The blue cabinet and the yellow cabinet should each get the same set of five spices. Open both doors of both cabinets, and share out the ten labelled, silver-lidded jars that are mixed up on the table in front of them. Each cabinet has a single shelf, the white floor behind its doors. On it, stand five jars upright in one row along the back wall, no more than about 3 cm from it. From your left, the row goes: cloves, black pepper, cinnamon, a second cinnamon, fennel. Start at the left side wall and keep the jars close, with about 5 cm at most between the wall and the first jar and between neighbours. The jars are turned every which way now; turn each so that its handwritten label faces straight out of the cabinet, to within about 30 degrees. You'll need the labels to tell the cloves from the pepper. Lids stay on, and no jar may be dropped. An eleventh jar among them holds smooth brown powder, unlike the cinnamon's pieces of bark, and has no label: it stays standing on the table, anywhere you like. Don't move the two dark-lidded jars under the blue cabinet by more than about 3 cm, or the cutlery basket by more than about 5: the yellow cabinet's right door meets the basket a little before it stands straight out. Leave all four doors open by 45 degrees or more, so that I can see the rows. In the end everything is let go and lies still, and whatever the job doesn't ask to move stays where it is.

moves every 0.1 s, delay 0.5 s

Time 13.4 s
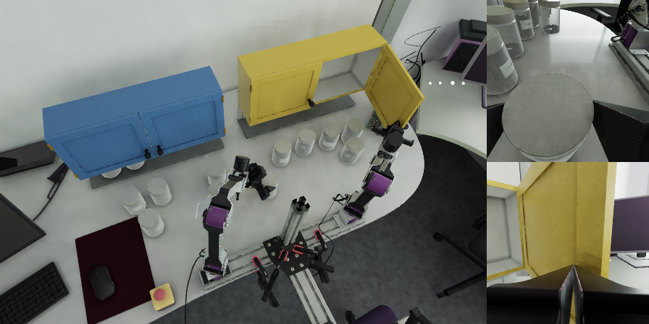C558 R669759463549498587587500451000 L536797413575559529537498407077

R501497500
R500498500
hold
hold
hold
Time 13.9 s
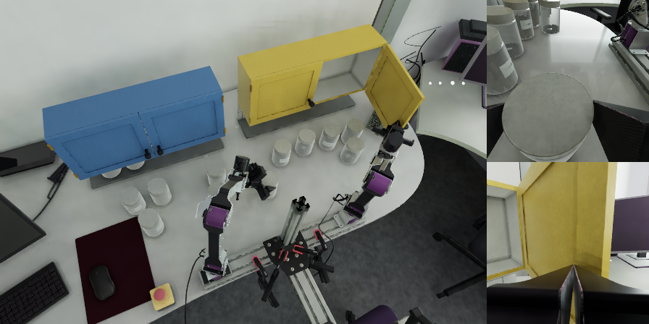C558 R669758463549498587587500451000 L536797413575559529537498407077

hold
R487501499500498500500 L497493501502500499514
R473501498500497500500 L495486503503500499512
R461501496 L490477502503499500511
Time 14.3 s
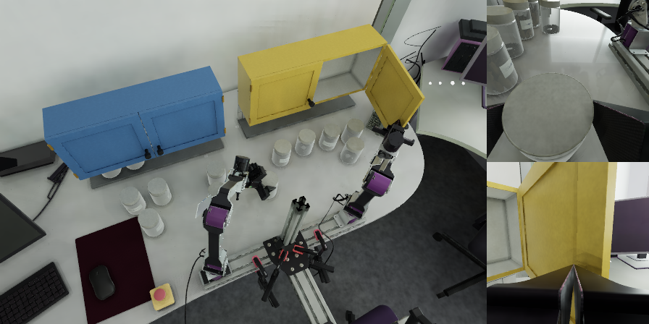C558 R669758463549498587587500451000 L536797413575559529537498407077

R457501495499499501500 L485474500
R462504496496504504500 L474474495499494499500
R467505498493507506500 L465475494498491498500
R471510500491511508500 L449483495499483497500
R474511502490515509500 L439493496499477496500
